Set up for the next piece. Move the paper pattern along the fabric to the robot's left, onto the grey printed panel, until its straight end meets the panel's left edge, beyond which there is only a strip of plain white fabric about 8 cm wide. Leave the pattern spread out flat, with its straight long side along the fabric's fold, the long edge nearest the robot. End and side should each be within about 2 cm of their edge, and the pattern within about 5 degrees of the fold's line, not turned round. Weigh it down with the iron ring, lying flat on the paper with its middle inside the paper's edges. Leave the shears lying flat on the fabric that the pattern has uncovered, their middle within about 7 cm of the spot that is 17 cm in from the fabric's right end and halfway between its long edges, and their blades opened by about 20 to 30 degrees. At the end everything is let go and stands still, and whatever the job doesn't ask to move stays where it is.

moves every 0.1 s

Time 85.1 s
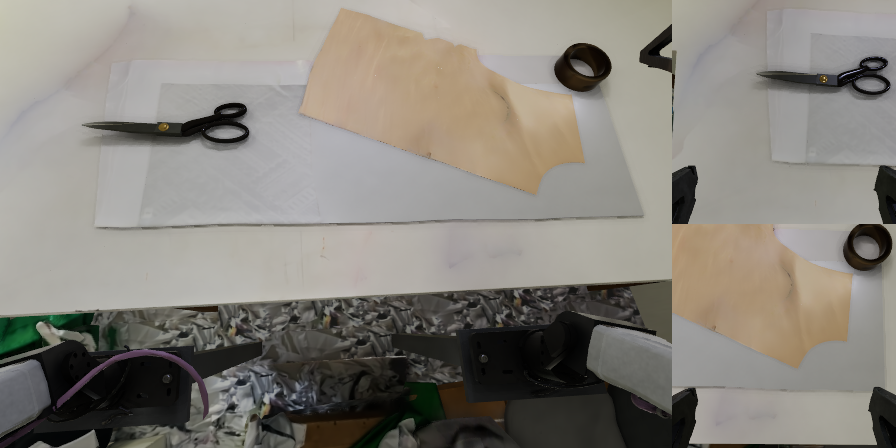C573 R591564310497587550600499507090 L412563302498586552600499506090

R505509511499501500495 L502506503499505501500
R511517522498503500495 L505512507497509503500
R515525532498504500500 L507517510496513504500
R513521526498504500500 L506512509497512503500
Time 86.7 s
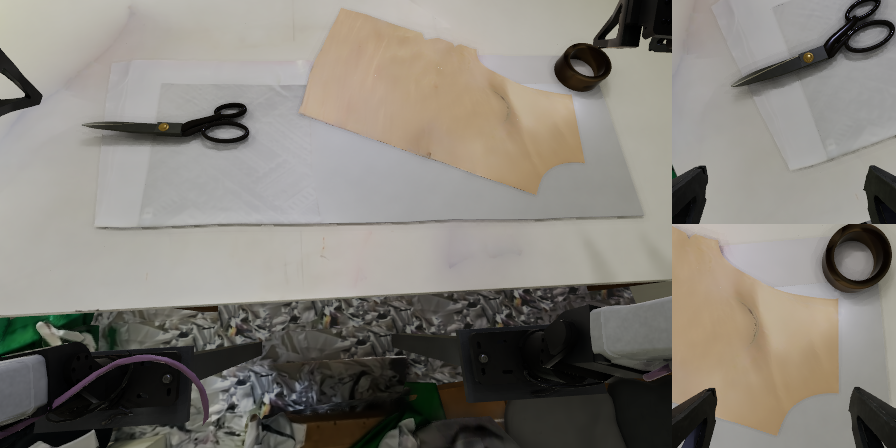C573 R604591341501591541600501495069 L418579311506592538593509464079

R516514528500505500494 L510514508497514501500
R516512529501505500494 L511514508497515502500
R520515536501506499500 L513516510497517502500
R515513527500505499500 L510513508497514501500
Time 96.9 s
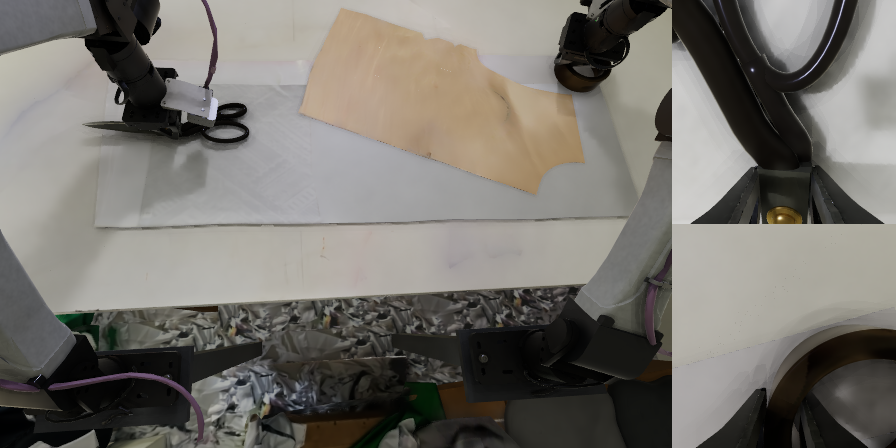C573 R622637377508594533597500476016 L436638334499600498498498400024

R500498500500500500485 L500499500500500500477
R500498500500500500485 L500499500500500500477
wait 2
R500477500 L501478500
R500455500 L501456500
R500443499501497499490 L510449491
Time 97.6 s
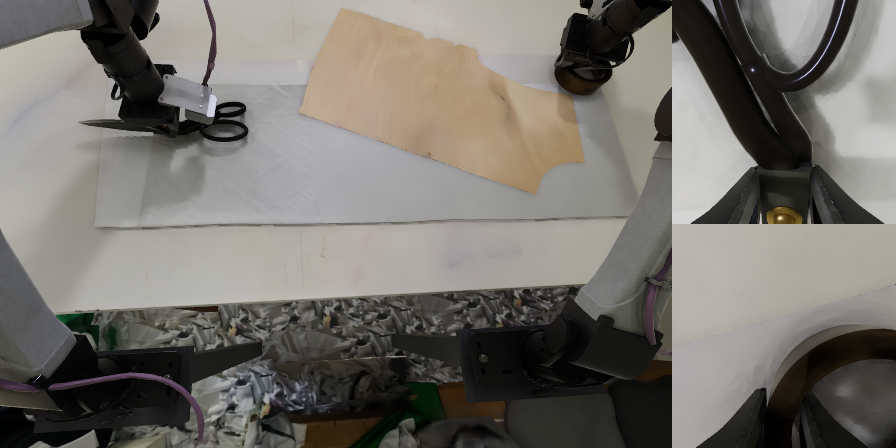C573 R621635373506596527597501476016 L436634334499600496498496400024

R503433504506494498490 L518450482
R505441504509489497490 L526462468
R506449501510485497490 L530470462502498500490
R508451499511483497490 L529477463503496499490
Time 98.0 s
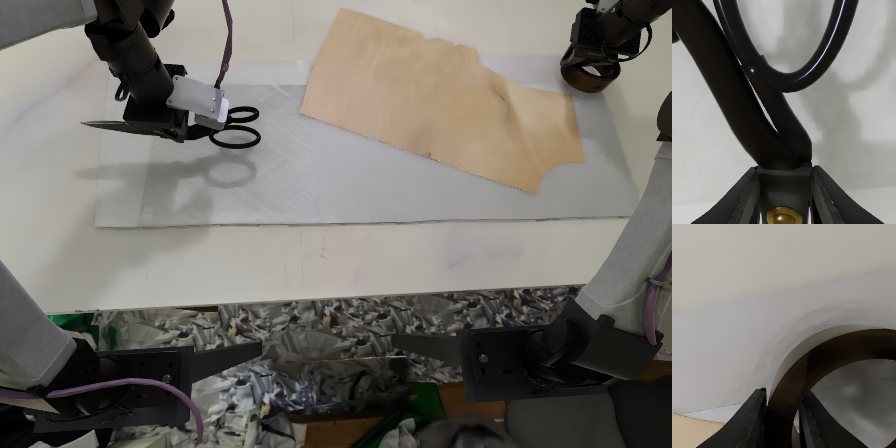C573 R620632370501598522599503485016 L445627325499600493494493400024

R508448500513482496490 L527482467504495499490
R507445502515481496490 L527484470506494499490
R505444504516481495490 L528483474507494498490
R504445505517480495490 L529483475508494498490
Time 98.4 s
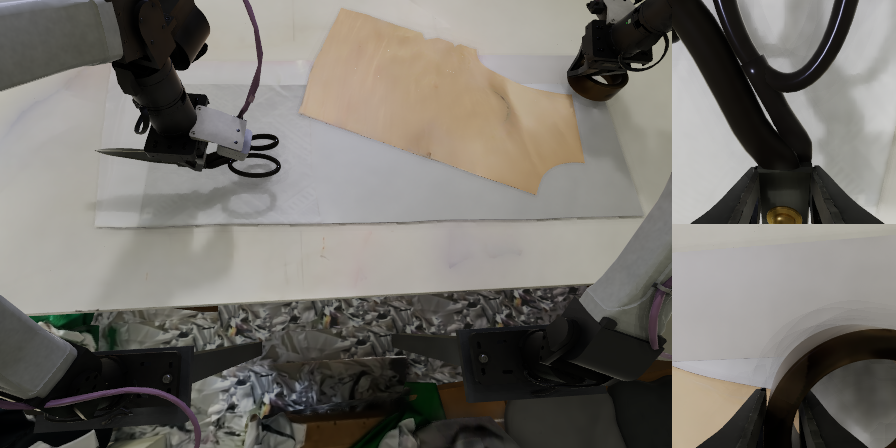C573 R622631363495598520600505500016 L454627312497600491495491401024

R504447507517480496490 L530484475508494498490
R505450507517480496490 L529485474507494497490
R506451507517480496490 L529486474507494497490
R505452504516479496490 L529487474507493497490
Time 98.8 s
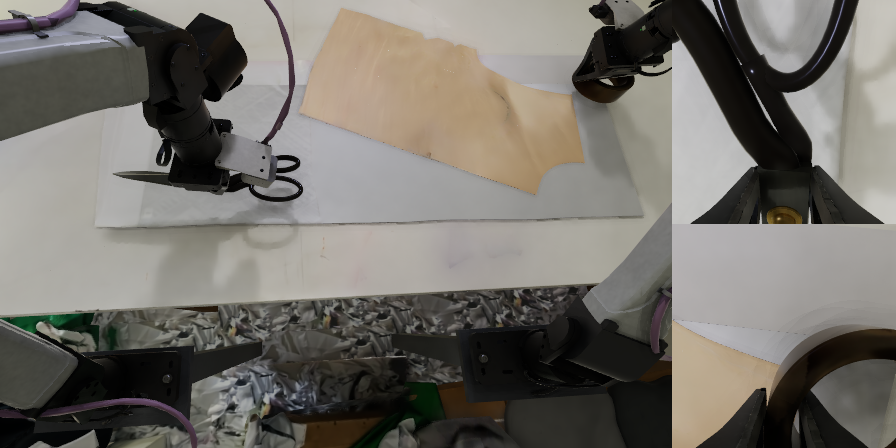C573 R622629360490597521598506516016 L463626302496600493495492400024

R504452504516479497490 L530488474507493497490
R502452503515479497490 L531488473506493497490
R501452501515479498490 L531489473506493497490
R500453500515479498490 L530489473506493496490
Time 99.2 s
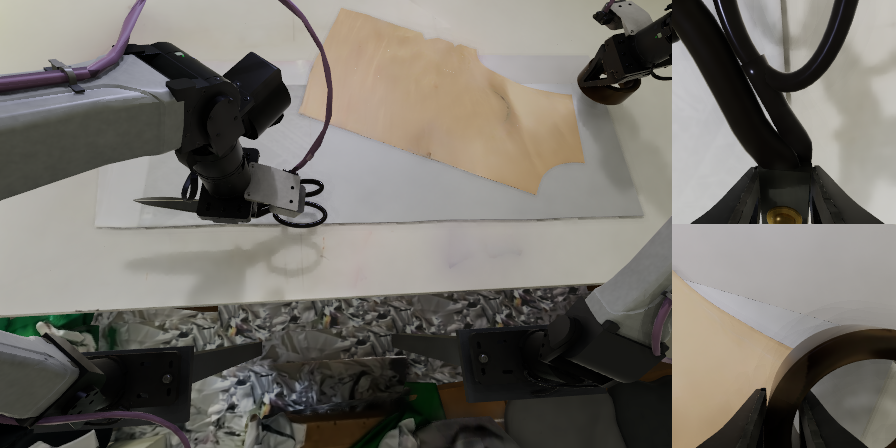C573 R623627356485597520594507533016 L473626291495600494495493400024

R500454504515484498490 L529489473506493496490
R499456509514489498490 L529489473505492496490
R499458513514493498490 L530489473505492496490
R498458515514495498490 L531491473505492495490
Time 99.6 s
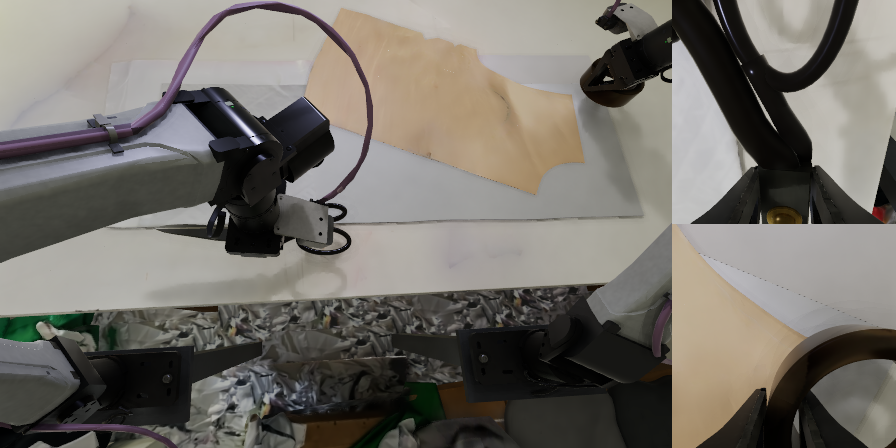C573 R623627354483597519591508541016 L482626280494600495496495400024

R499458516515497498490 L530492471505492495490
R499458516515497498490 L528493474504492495490
R500460515514498498490 L523501481504492495490
R501468514512498498490 L518508489504493495490
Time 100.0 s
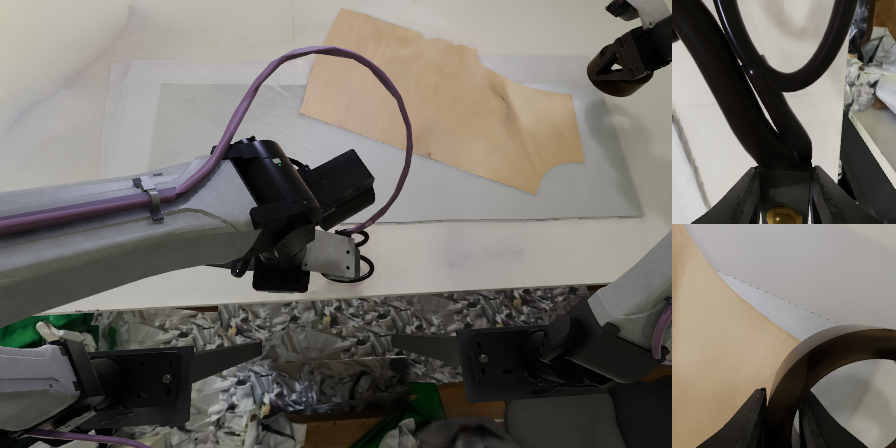C573 R623619355483595526590504544016 L490627271495600496497496400024

R501481510508499498490 L512511495503493495490
R502494507504500499490 L508514500503494496490
R502502504 L506515503502495496490
R502504502 L505514504502496496490
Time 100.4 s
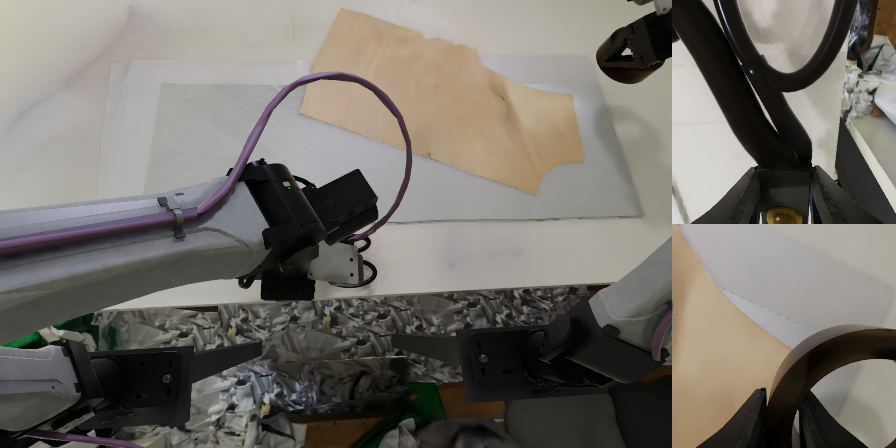C573 R623615357484594531590501545016 L491632269496600497500497400024

R501504502 L505512504502497496490
R501504502 L506509504503498496490
R501504501 L506505504502498496490
R501504501 L505505504502498497490
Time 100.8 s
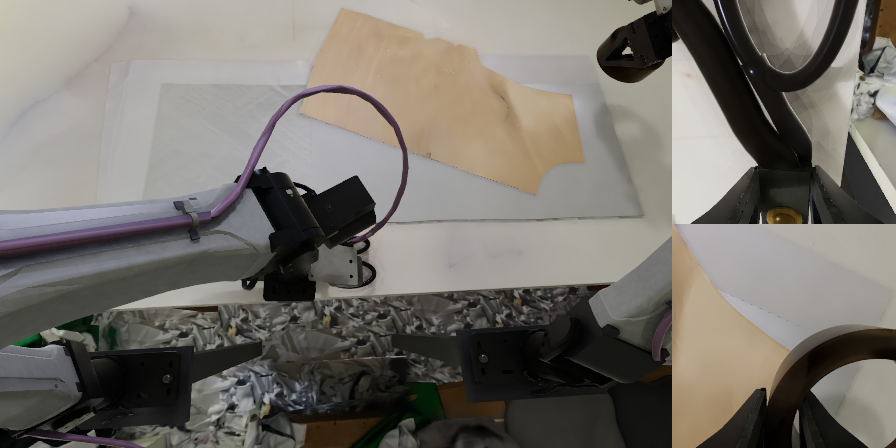C573 R623615358484594531590500545016 L492635269496600497501497400024

R501504500 L504506504502498497490
R500504500 L503508503502498497490
R501504500 L502507503502498497490
R501504500 L503503503502498497490
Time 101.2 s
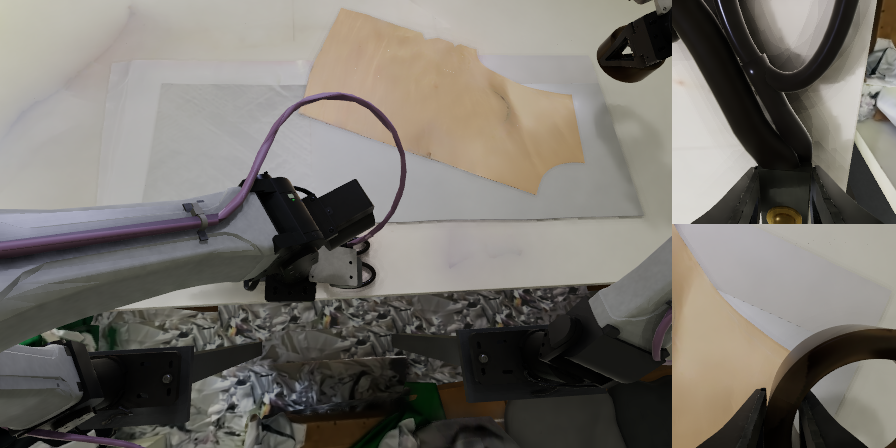C573 R623615358484594531590500545016 L492638269497600497501497400024

R501504500 L503501503502498497490
R500504500 L502500503501498498490
R500504500 L502500502501498498490
R500504500 L502500502501498498490
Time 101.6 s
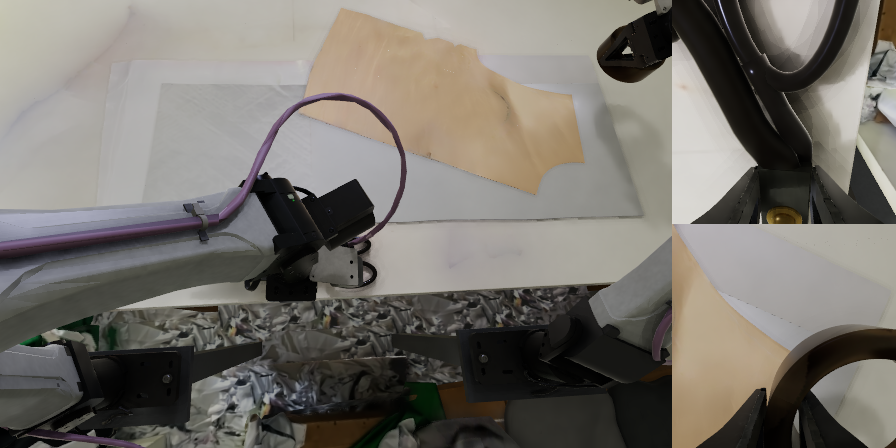C573 R623615358484594531590501544016 L492638270498600498501498400024

R501504500 L502500502501498498490
R501503500 L501499502
hold
hold
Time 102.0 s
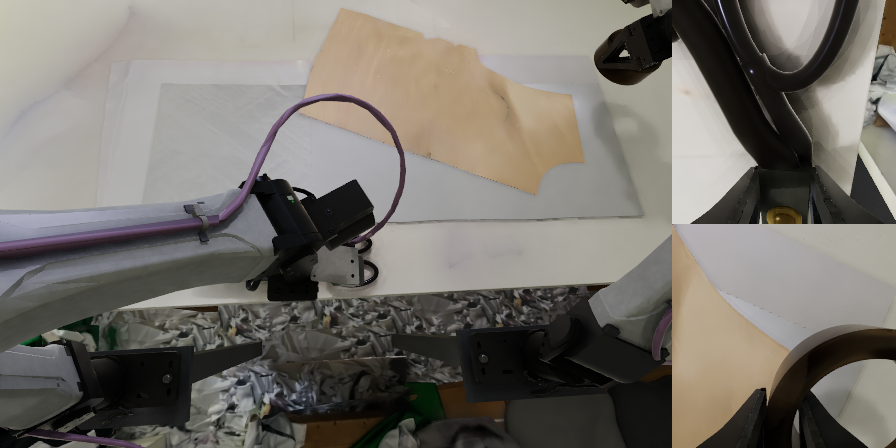C573 R623617358484594530590501544016 L493638270499600498502498400024

R500498500
R500498500
R500498500
R501498500
R501498500
R500498500
R500498500
R500498500
R501498500
R501498500
R500498500
R500498500
R500498500
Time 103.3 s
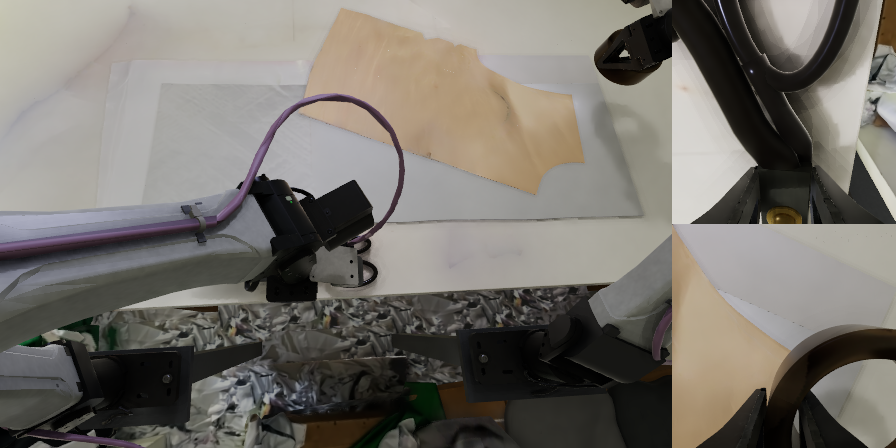C573 R623617358484594530590501544016 L493638269499600498502498400024

R500498500
R500498500
R500498500
L501500501501500500525
L501500501501500500525
L501500501501500500522
L500503500
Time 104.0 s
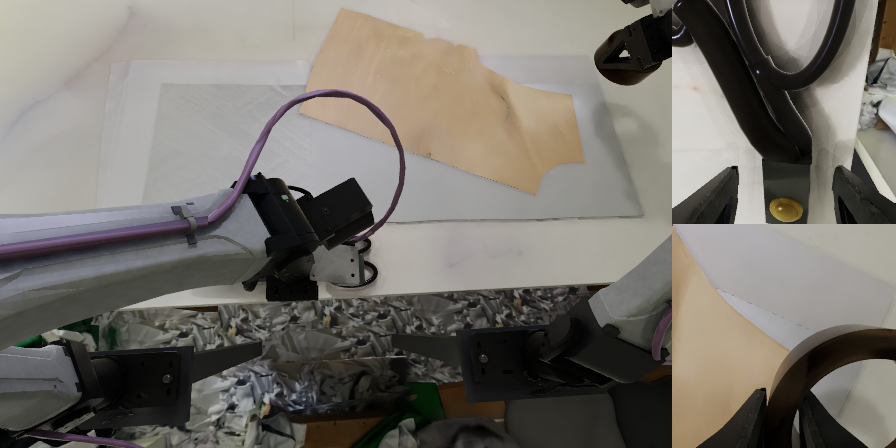C573 R623617358484594530590501544016 L493637270501600499502499400047

L499505500
L499505500
L499505499
L499504499
L499504499
L499485502
L499464504
L500462518500493499500
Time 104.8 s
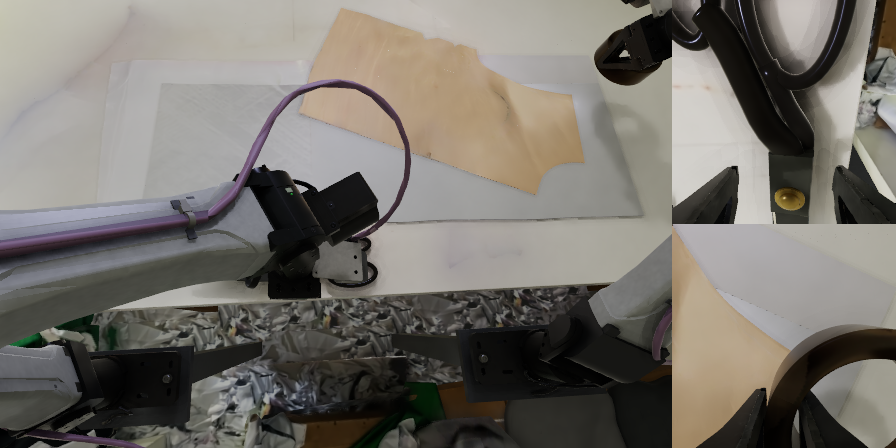C573 R623617358484594530590501544016 L494633271500600499503499400047

L498468530502486497500
L493481524501487498500
L493489526501485498500
L497493530502484498500
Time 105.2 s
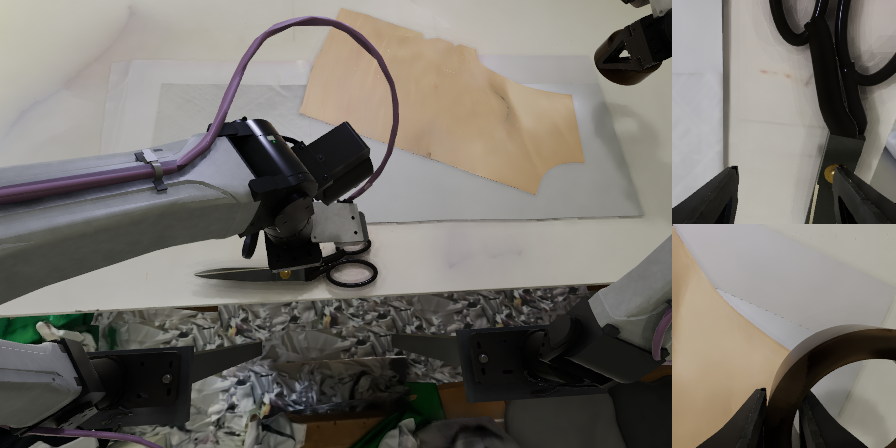C573 R623617358484594530590501544016 L494627281503600502517501402047

L500494529502486497500
L500497535502484497500
L500499537502483497500
L502499532502485497500
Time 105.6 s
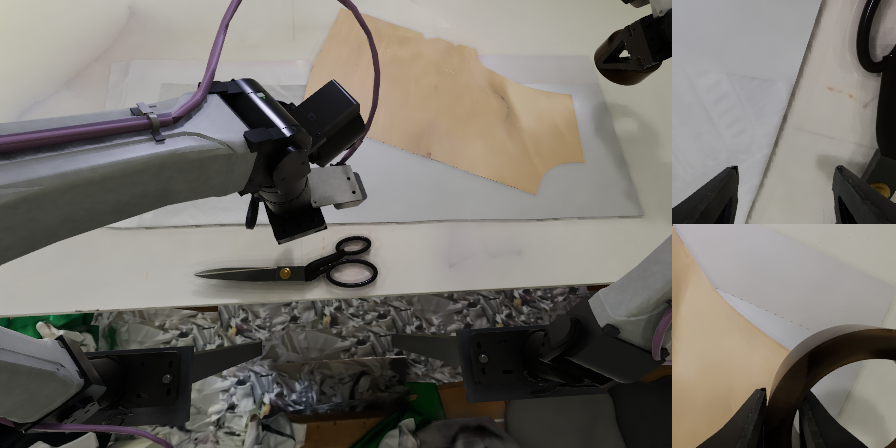C573 R623617358484594530590501544016 L494626292505600505534503406047

L502499536503483496496
L502498538504482496500
L502499533503485496500
L502499537504483496500
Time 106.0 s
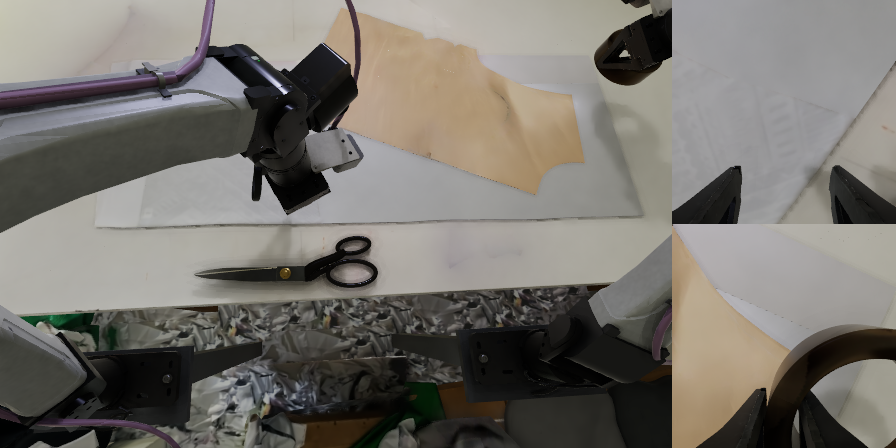C573 R623617358484594530590501544016 L494626302507599509549504413044

L502499539504482496500
L503498535503484496500
L502498539504483496500
L501498540504482496500
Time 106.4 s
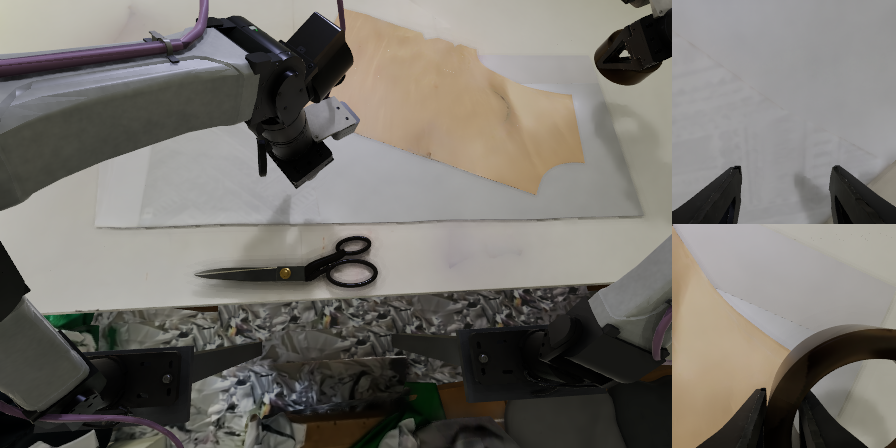C573 R623617358484594530590501544016 L495626313509599513563504423044

L501499535503484497500
L500500538503483496495
L499500540503481496495
L500500534503484497500
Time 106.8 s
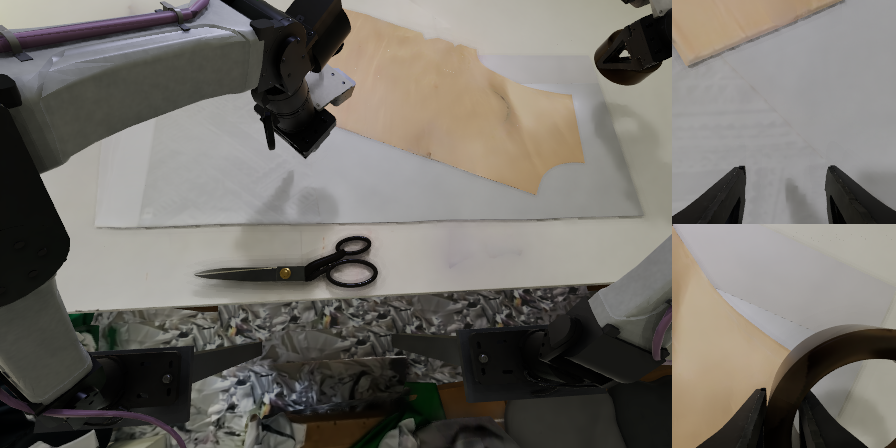C573 R623617358484594530590501544016 L495626326511598518576504435040

L499500536503483497500
L499500538503481497500
L499500534503484497500
L497500536503482497500
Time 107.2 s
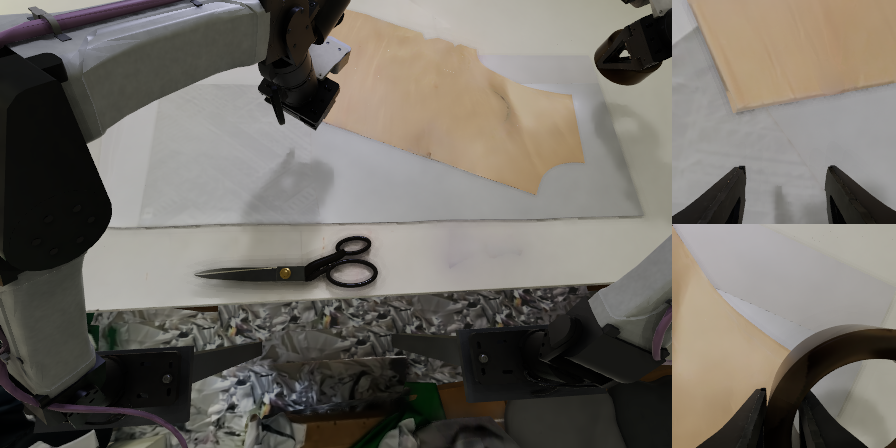C573 R623617358484594530590501544016 L496625337511596524586503449040

L495501537502481498500
L498500534502483498500
L496502532502484498500
L494503525500485499500
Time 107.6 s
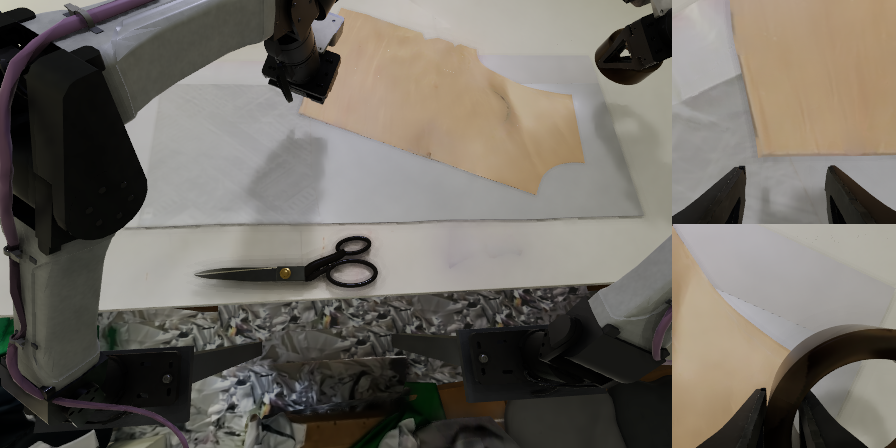C573 R623616358484594530590501544016 L497625348511595529593501463040

L495503525501486499500
L495503522501487499500
L493504512500491500500
L494508507499494501500
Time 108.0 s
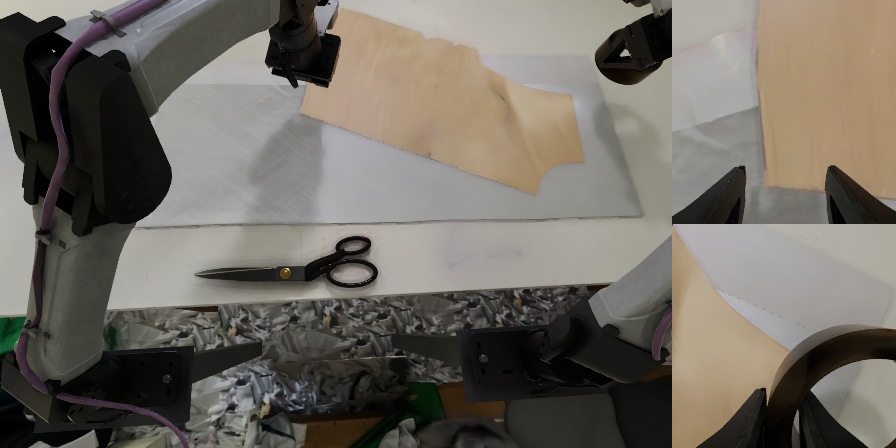C573 R623616358484594530590501544016 L497625354509595531596499473040

L495511505499496501500
L496513506500496501500
L496514506500497501500
L496513508501497501500
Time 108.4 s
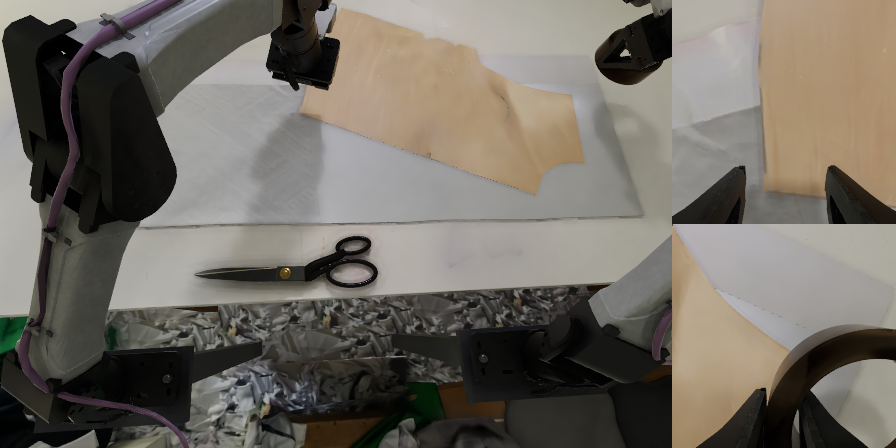C573 R623616358484594530590501544016 L497627355508595530597499476040

L497513508
L497513509
L497510508
L497507507
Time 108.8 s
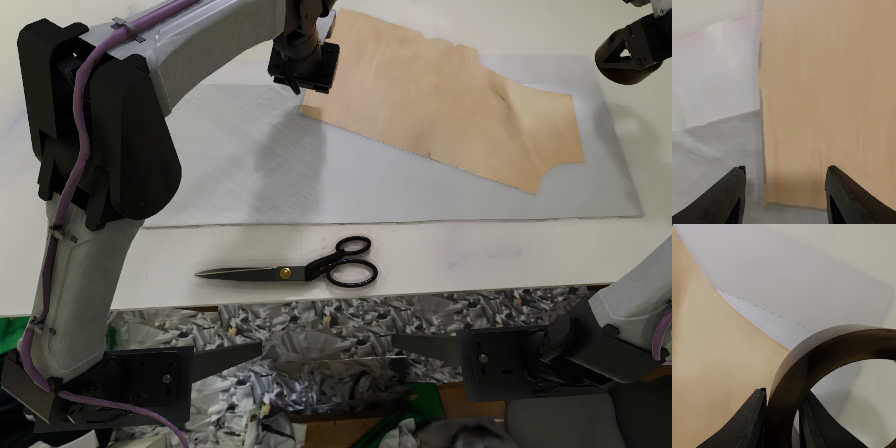C573 R623616358484594530590501544016 L496630355508595530597499477040

L497503507
L497502507
L497502506
L497502506
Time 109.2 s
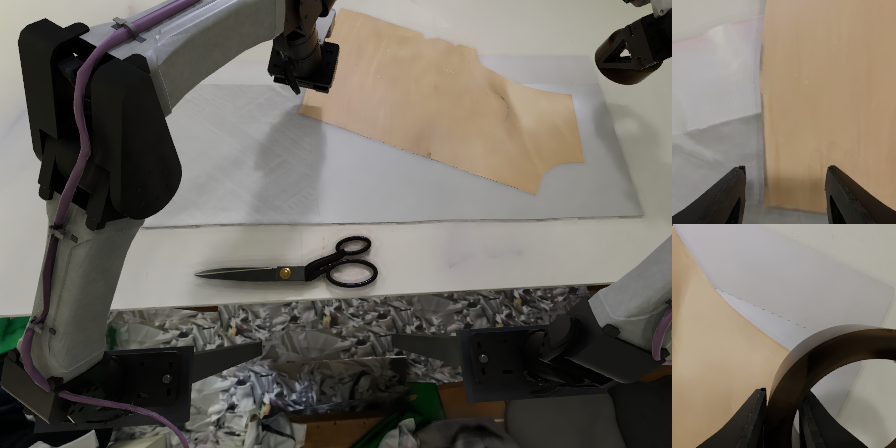C573 R623616358484594530590501544016 L496630356508595530597500477040

L497503505
L498503503
L500502502
hold
